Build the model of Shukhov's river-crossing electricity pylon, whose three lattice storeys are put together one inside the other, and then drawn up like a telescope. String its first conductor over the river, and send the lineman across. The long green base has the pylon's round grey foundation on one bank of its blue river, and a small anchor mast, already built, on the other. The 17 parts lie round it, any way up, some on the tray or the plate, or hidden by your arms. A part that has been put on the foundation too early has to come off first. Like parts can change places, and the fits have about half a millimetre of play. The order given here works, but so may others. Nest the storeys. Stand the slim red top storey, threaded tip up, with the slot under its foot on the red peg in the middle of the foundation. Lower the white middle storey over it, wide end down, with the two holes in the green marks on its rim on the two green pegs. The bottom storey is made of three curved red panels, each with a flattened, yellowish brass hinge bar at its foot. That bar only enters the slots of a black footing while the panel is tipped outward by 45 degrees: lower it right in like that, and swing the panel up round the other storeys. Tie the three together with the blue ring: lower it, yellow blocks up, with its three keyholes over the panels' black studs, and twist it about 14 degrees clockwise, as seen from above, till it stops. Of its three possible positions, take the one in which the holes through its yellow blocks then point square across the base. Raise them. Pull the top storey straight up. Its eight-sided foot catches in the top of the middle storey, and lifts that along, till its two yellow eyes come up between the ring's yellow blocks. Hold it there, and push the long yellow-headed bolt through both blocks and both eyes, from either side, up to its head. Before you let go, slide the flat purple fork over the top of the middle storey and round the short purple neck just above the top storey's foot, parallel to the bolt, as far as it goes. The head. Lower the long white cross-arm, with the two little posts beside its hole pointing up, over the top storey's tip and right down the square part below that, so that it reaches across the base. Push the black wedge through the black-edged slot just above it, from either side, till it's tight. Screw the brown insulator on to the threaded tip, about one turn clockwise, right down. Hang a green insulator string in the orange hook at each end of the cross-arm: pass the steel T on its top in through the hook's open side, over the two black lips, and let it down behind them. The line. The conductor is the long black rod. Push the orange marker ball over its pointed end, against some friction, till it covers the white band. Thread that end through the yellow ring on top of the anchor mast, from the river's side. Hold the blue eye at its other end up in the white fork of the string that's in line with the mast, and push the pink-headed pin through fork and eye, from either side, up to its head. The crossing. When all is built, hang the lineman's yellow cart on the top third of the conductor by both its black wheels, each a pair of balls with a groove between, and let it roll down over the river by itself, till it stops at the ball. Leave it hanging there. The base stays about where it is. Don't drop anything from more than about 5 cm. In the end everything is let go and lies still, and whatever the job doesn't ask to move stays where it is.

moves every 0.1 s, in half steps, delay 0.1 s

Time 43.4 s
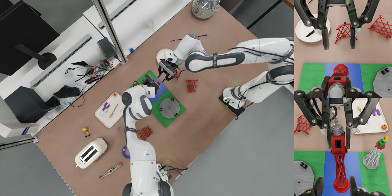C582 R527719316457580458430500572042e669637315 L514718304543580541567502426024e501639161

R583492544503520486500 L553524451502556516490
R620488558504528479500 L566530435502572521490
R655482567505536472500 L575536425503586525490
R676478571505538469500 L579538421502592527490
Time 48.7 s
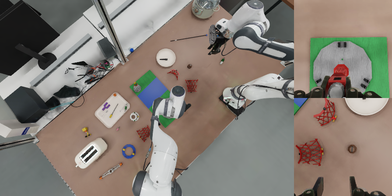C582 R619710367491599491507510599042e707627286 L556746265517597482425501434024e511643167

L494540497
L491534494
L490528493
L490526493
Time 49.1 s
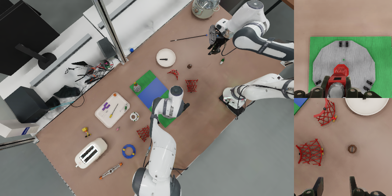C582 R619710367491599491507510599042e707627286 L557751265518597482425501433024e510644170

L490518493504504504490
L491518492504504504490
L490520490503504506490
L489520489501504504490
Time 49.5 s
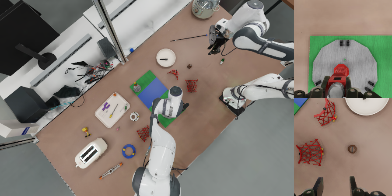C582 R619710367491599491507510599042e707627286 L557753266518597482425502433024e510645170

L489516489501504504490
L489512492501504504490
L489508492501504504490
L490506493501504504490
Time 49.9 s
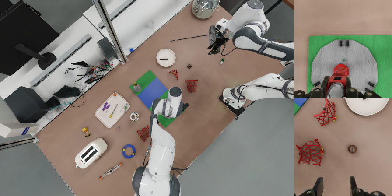C582 R619710367491599491507510599042e707627286 L557754265518597482425502433024e510645170

L490506493501504504490
L490504493
L493502493
L494500494
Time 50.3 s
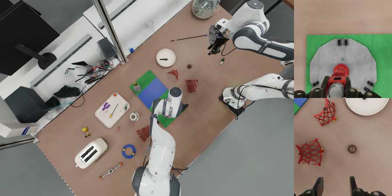C582 R619710367491599491507510599042e707627286 L556755265517597482424501435024e510645170

L496498496
L496496496
L496496496
L496496496
L497496497
L497496497
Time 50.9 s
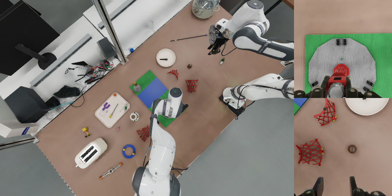C582 R619710367491599491507510599042e707627286 L556755265516597482424501435024e510645170

L500496500
hold
hold
hold
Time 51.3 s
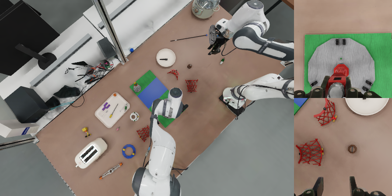C582 R619710367491599491507510599042e707627286 L555755264516597482424501435024e510644170

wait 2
L500506500
L500510500
L500514500
L501518501
L501516501
L501514501
L500512503
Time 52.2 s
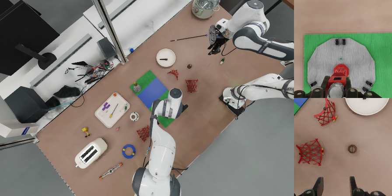C582 R619710367491599491507510599042e707627286 L555756264516597483424501435024e510644170

L500510503
L500510503
L500510503
L500510503
L500508503
L500506503
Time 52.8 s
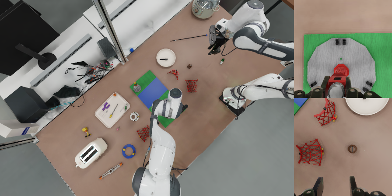C582 R619710367491599491507510599042e707627285 L555757264516597483424501435024e510645170

hold
hold
hold
L500500503500500500534
L501500501500500500534
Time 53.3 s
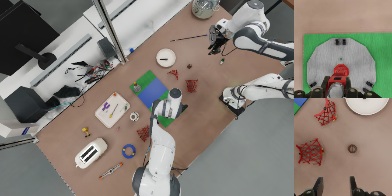C582 R619710366491599491507510599042e707627285 L555757264516597483424501435024e510645170

L501500501500500500534
L501498501500500500527
L501476504500500500515
L499454510
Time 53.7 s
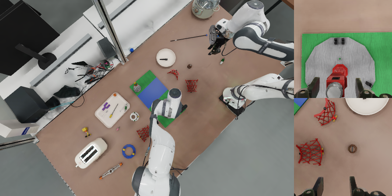C582 R619710366491599491507510599042e707627285 L555758264516597482424501435058e510645171

L496436510
L493426507
L482410502497492500500
L473396499494484500500
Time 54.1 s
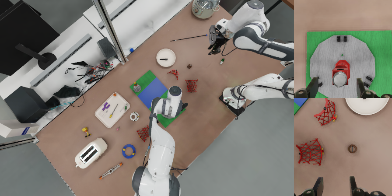C582 R619710366491599491507510599042e707627285 L553751268516597483425501434058e509645170

L450410485484456502526
L436430474475430500526
L427454466469410500526
L424470463465402499514
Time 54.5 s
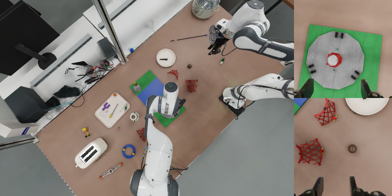C582 R619710366491599491507510599042e707627285 L543741267518596479445492417082e507644169

L424476463463400501500
L427474463462400499500
L429472461460400501500
L430472463459400502500
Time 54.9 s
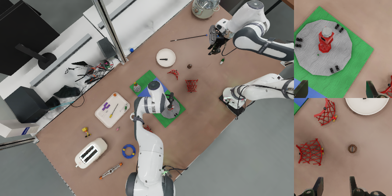C582 R619710366491599491507510599042e707627285 L528742264528592473491475404084e502644168

L430472463456400502500
L432474464456402502500
L432478467453402502500
L432480470452402501500
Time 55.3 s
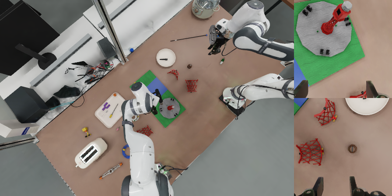C582 R619710366491599491507510599042e707627285 L514741259539587470538456419084e498644167

L432486473450404499500
L430490477449404501500
L430498480446406498500
L430502483445406497500
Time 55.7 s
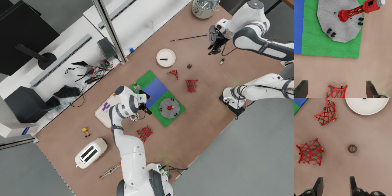C582 R619710366491599491507510599042e707627285 L500742254550582471571442459084e492645167

L429504487443408495500
L428506488443408495500
L426508490441410495500
L425510491439412494500
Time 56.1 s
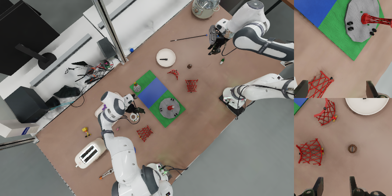C582 R619710366491599491507510599042e707627285 L485745250561575474579440512084e485648168

L422512491438412492500
L421516496438414490500
L418520496436414488500
L417524497435416487500
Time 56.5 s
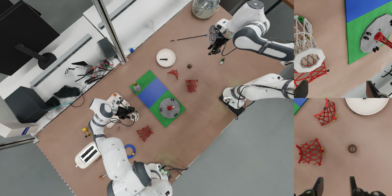C582 R619710366491599491507510599042e707627285 L473750246571568480565449557084e479653169

L414528497432418484500
L412530498432420484500
L418530501436426483500
L424528504442432482500
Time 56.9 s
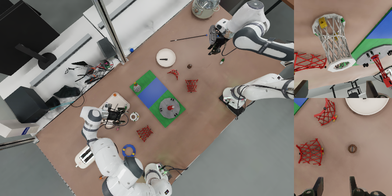C582 R619710366491599491507510599042e707627285 L457758242581558490527478594084e469662171

L439520508452446484500
L453510511462456485500
L475496517477472489500
L492486520489484492500
